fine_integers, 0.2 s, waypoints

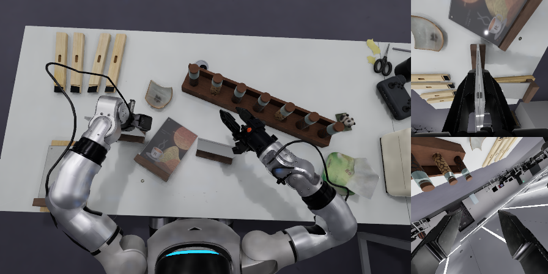R 339 -97 272, 77 53 -35, -30 79 53, 55. L 331 182 164, 2 3 -100, -99 14 -2, 6. Camera 155 2 849, 20 -5 -98, -2 -100 5
33922,-9737,27229,80,20123,7918,5498,33051,18233,16386,-20323,23472,110,589

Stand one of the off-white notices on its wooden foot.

33923,-9752,27225,65,20133,7901,5608,33178,18451,15490,-20281,23612,196,0
